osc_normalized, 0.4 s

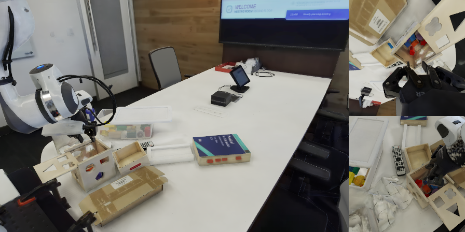R 410 228 180, 30 14 -95, -60 80 -7, 47. Camera 81 -511 643, 69 57 -45, 63 -78 -3

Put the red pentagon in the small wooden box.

[0.001, 0.007, -0.219, 0.007, -0.006, 0.009, 0.19]
